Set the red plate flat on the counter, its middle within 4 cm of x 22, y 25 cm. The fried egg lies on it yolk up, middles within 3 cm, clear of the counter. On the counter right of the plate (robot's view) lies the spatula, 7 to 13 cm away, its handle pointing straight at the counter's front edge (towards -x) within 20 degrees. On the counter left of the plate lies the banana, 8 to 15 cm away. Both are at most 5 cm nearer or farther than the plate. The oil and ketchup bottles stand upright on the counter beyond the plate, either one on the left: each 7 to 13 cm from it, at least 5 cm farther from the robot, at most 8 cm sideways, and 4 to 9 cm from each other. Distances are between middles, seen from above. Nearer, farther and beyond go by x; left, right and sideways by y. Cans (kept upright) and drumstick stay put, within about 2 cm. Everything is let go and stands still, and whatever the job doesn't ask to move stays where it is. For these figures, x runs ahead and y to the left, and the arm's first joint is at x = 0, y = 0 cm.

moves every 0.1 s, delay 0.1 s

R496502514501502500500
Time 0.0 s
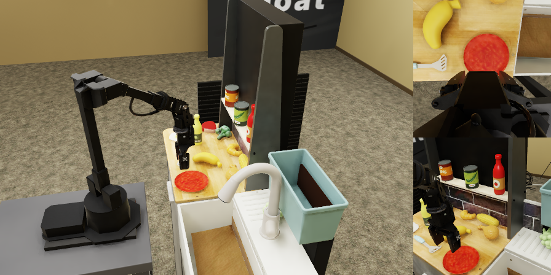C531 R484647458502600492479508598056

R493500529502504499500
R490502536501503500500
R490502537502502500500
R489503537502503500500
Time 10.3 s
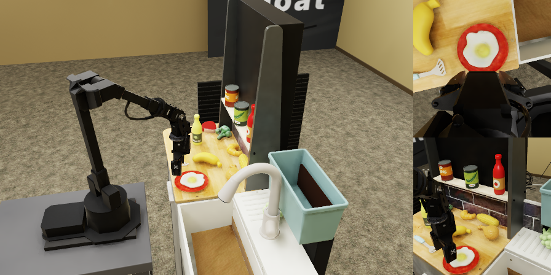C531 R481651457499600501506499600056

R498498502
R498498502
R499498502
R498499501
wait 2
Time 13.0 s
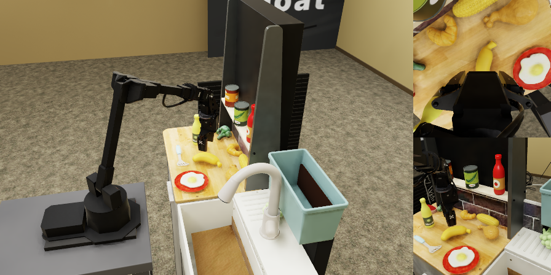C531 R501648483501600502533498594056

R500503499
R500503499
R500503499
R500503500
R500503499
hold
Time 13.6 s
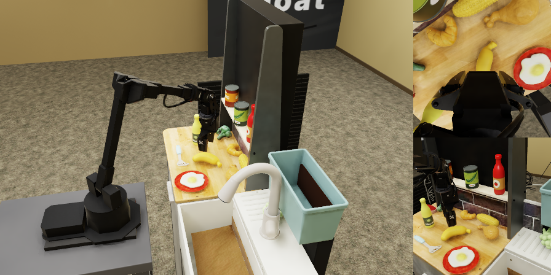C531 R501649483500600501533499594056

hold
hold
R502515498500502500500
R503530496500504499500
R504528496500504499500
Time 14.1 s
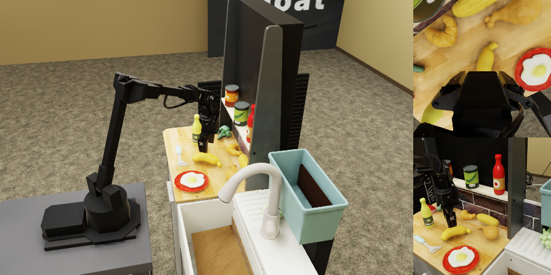C531 R502653484501600502535498594056

R502523496
R502519499
R502513497500501500460
R502506497500502500460
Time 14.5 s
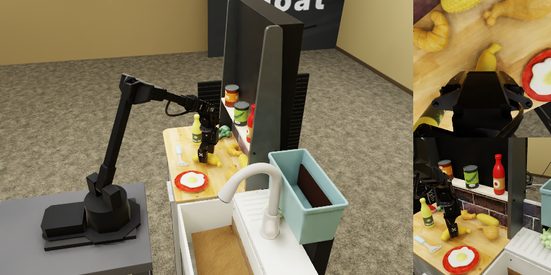C531 R501661483500600500536499593043

R503501499500501499472
R503501499500501500484
R502501499501501500484
R502501498501501499485
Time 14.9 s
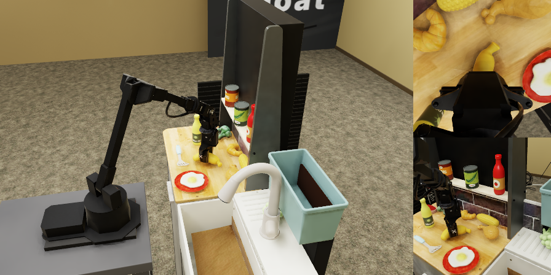C531 R501661483500600500536499593031

R501478501
R500455503501499500490
R499467501
R502480504503499498490
R499495501
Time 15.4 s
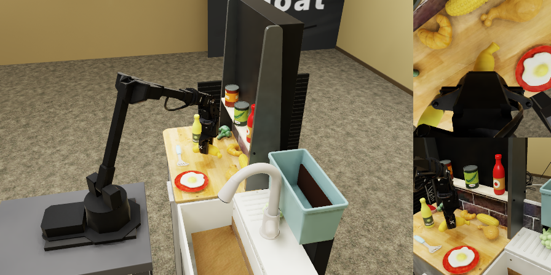C531 R501653483500600500537500593031

R499496501
R499497501
R499497500
R499498501
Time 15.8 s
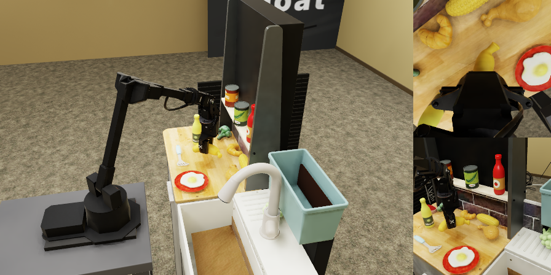C531 R501653483500600500537500593031

R500498501
hold
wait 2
R488495507500504500490
R476489514500508499490
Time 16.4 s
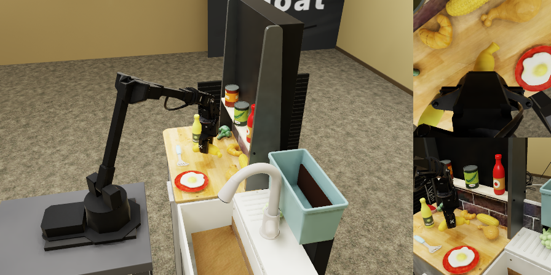C531 R501652483499600499539501592031

R468485518500508499490
R477490515
R477492513500503500490
R473490515500508500490
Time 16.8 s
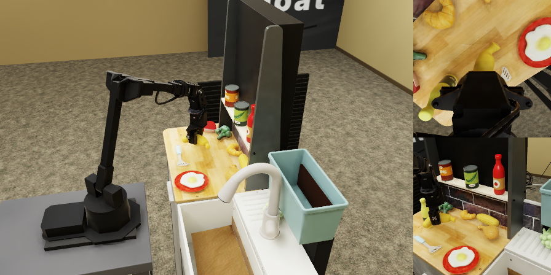C531 R492648489500600500548500588031

R468487518500508500490
R476491514
R480495517500504500490
R479495524500510500490
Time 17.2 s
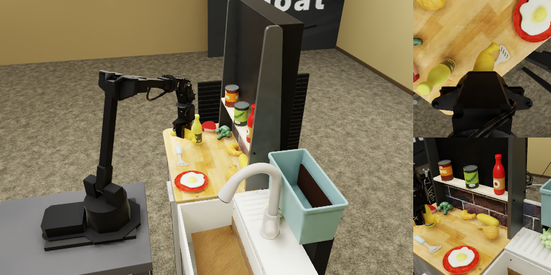C531 R483644494500600499557501582031

R475496529500510500490
R481504533500508500490
R492515534499509500490
R499519534499510500490
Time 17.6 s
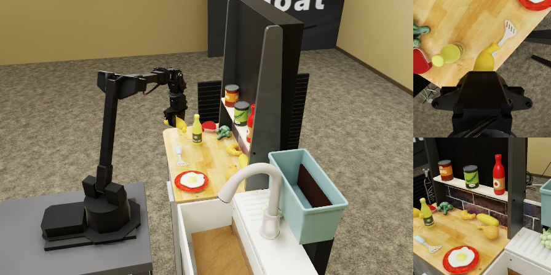C531 R477642507501600502568498573031

R502522533498509500490
R503523532498508500490
R505525531499508500490
R502518518499505500490
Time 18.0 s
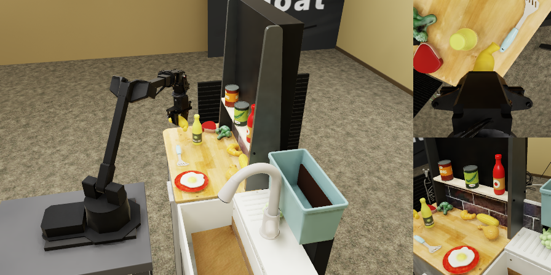C531 R480649520501600501577498563031

R500524508
R499532506
R498527505
R497520501
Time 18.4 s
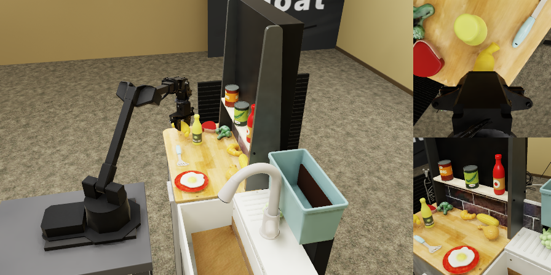C531 R480659522500600499578501562031

R497516500
R497511500500500499516
R497506500499500500516
R498504501500501500512
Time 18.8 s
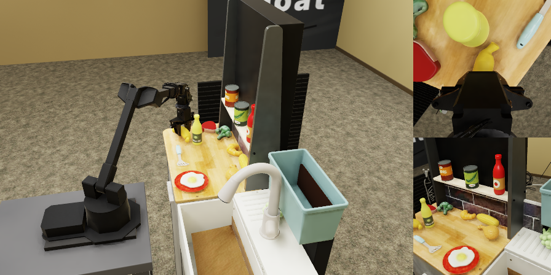C531 R481660522501600500578499562044

R497504501
R497505500
R497504501
R498503501
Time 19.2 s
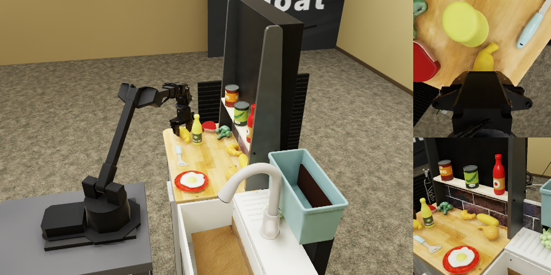C531 R480660522501600501579499562045

R498489500
R499471501
R500462501
R500458502
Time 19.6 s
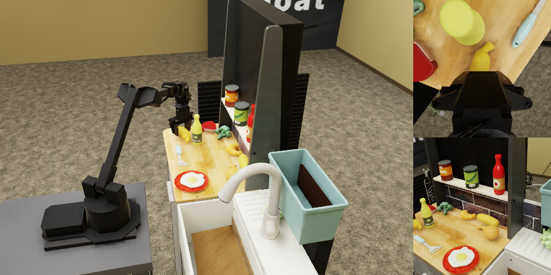C531 R480658522499600497579502562045

R500471502
R500487501
R500495499
R500496499
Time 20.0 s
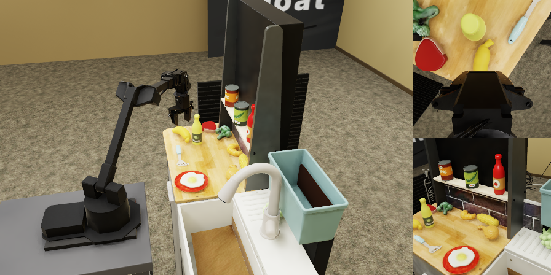C531 R480650523500600499579501562045

R499497499
R500497498
R500497499
R500497500
R500498500
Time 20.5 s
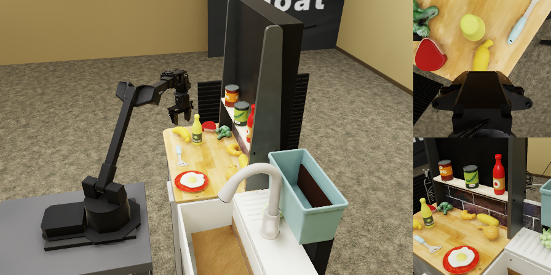C531 R480649523500600498579501562045

hold
hold
hold
R493500487501506500488
R485500474501512500488
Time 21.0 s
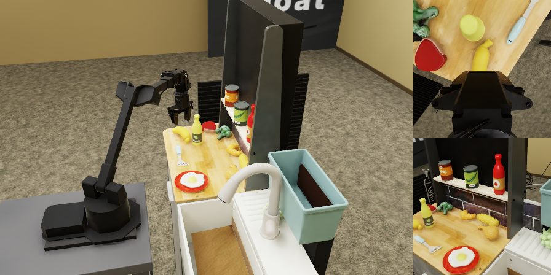C531 R479649521500600499581501559041

R485498478501510500493
R489500476501511500500
R491505470501515499500
R498506467500517500500
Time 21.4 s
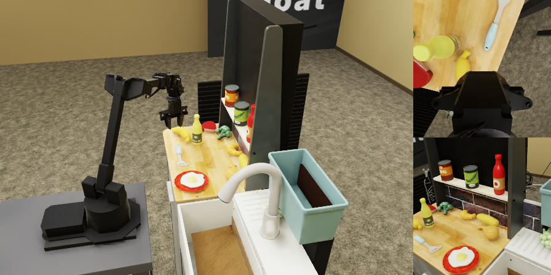C531 R473650510500600499591500542034

R504506472501515500500
R506506479501511499500
R511507482500510500500
R513506487501508500500
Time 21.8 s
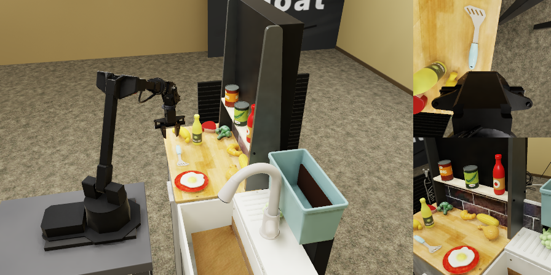C531 R473652502501600499596500528034

R512505488501508500500
R510505490501507500500
R509503492501505500500
R509504493500505500500
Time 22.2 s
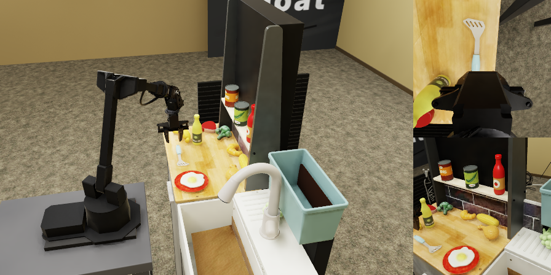C531 R475653498500600499598500522034

R509503493501505500500
R508504493501505500500
R507503493501504500500
R506502496501503499500
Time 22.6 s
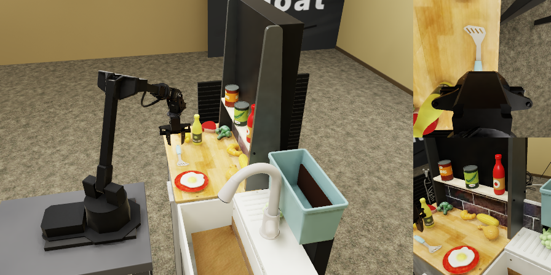C531 R477654496500600499598500517034

R505501498
R505501499
R505501498
R504501498
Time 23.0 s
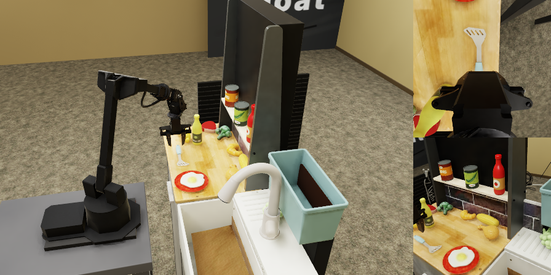C531 R477655496501600499599499516034

R504501498
R504500499
hold
hold
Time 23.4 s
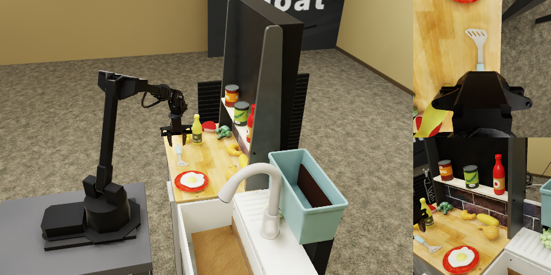C531 R478655495501600499599499515034

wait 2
R498514500499500501500
R496526500499499502500
R496527499498499502500
R497523497497500502500
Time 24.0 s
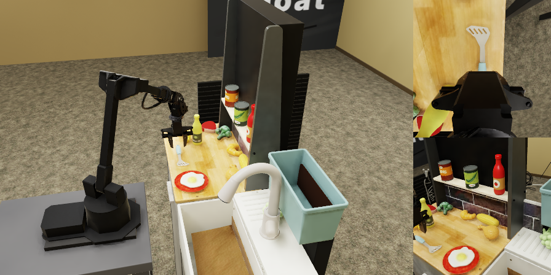C531 R478659496502600501599498515034

R497513498498500502472
R498507499499499501472
R498504499499499501485
R498504500499500501491
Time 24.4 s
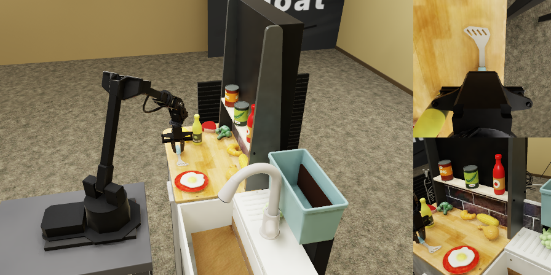C531 R478661496502600500599498515016

R498504500499500501491
R497504499499499501491
R498481500
R498459501
R499466501
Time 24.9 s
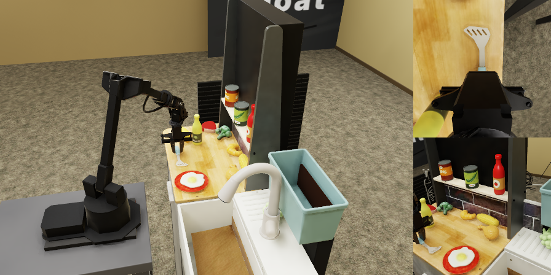C531 R477658493499600495599502515016

R500481505503500498490
R499494502
R498496501
R498497501
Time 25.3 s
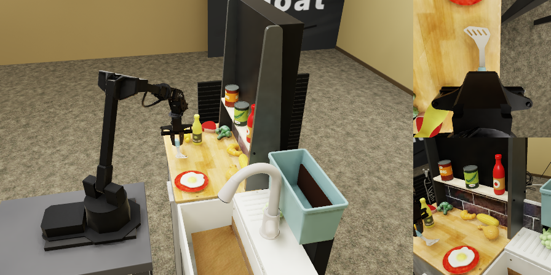C531 R478654495500600498599500515016

R498497501
R499497500
R500497501
R500497501
hold
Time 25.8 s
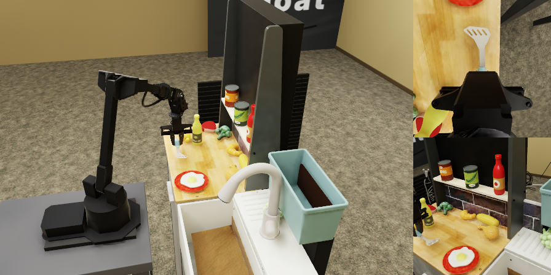C531 R478654495500600498599500515016

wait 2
R502478500
R505458501
R516451505
R525456506
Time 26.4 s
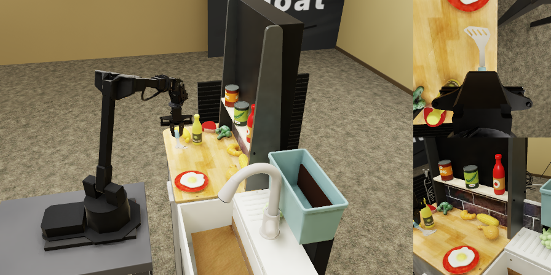C531 R479640496500600497599501516016

R535477505
R540495505
R537505504
R531520503
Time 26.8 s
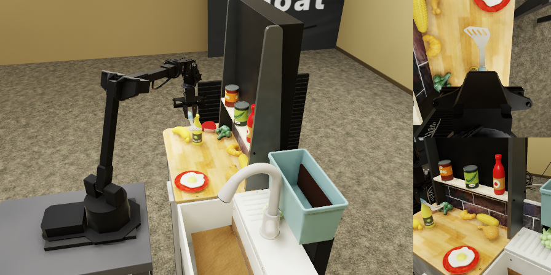C531 R492631499502600500599498516016

R527530502
R523532501
R517535500
R512539499
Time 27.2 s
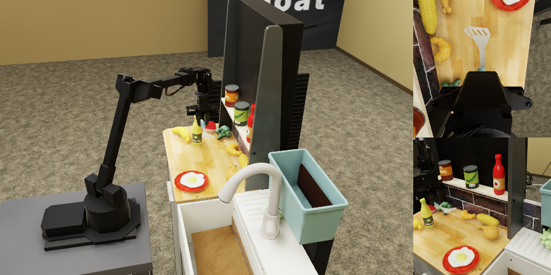C531 R500641500502600500599498515016

R508539498
R505542497
R503543497
R502535496
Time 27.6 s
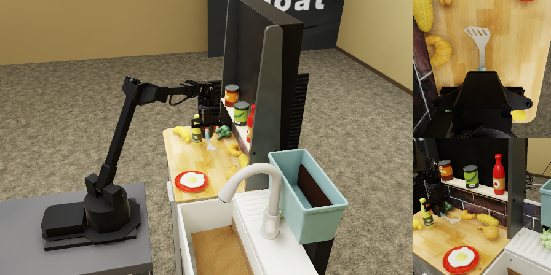C531 R502654501502600501599498515016

R502526496
R502520497
R502514497499500501516
R501510497499499501516
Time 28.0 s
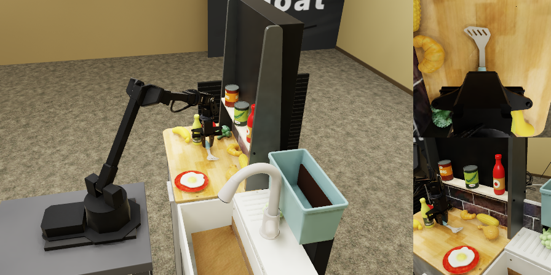C531 R502661500502600500599498515019

R502506498500499501512
R502506498
R502506498
R501506497
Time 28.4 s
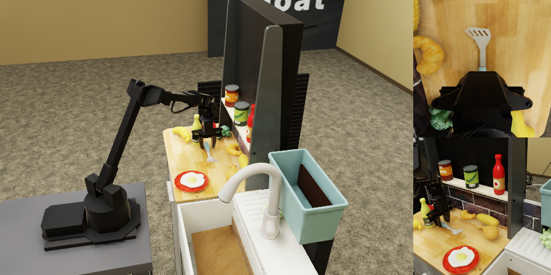C531 R502661500501600500599499516030

R501504499
R499481501
R497459503
R498467503
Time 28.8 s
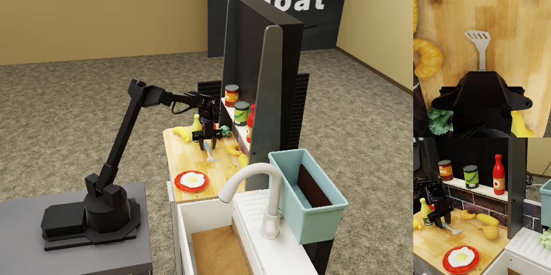C531 R502659498498600496599503516030

R500481505502500498500
R498494502
R497497500
R497498500
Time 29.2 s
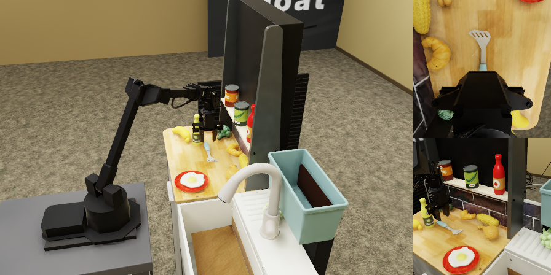C531 R503654500500600499599500516030

R497497501
R498498501
hold
hold
R498499485500500500526
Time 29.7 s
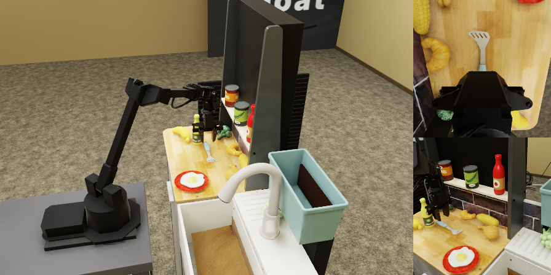C531 R503654499500600498599500516030

R496500470501499500526
R496500464501498499515
R500500473
R501500473501499499500
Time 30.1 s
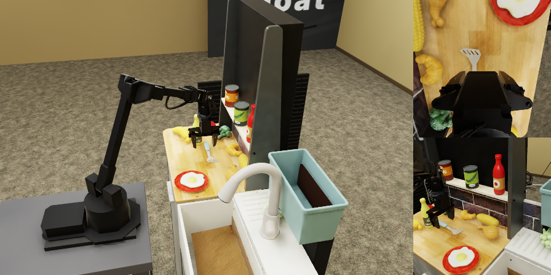C531 R500654489500600498599501517056

R498501469501497499500
R498501463
R501500474
R500500474501499499500
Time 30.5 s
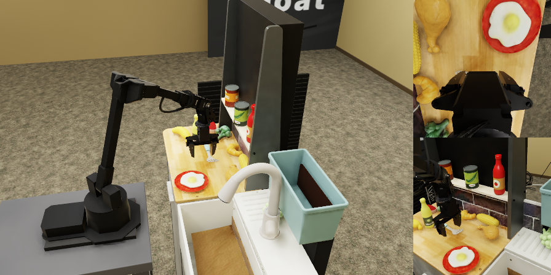C531 R498654477500600498598501519056

R498501468501497499500
R498501462
R500500473
R499501474501499499500
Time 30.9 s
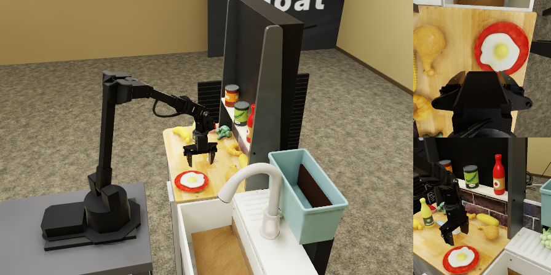C531 R497654465500600498598501522056

R498502469501497499500
R498501464
R500500474502500499500
R499501479
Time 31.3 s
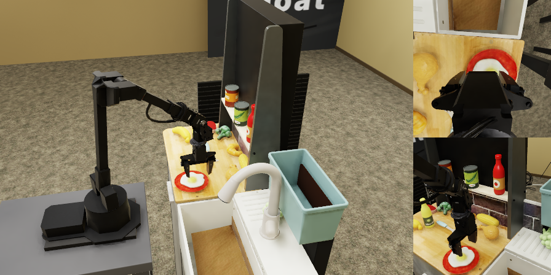C531 R495654453500600498597501526056

R499501480
R500501481501500499500
R500501485
R500501488
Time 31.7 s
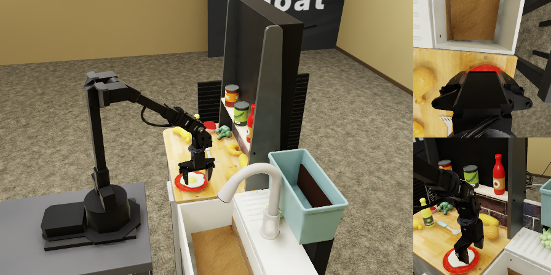C531 R494655447500600499596500527056

R501500490
R501500491
R500501492
R501501492
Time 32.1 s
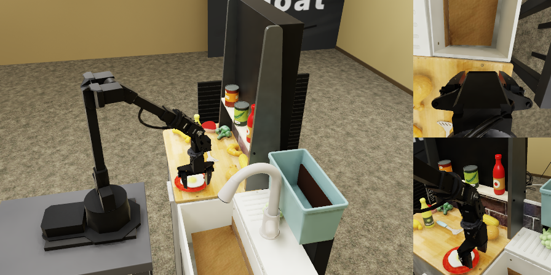C531 R494655443500600499596500527056

R501500492501500499500
R501500495
R501501497
hold
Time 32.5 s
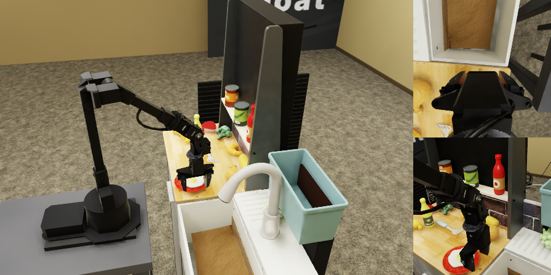C531 R494655441500600499596500527056

R502500500
R502500500
hold
R502500499
hold
